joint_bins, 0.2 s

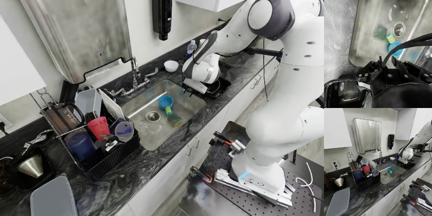R joints -45 23 17 -137 28 171 19, 482 -261 48, 28 4 -96, 94 19 29, 41. Camera 123 495 782, 41 -54 -73, -80 -60 0

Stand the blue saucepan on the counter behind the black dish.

140 144 119 146 121 124 133 120
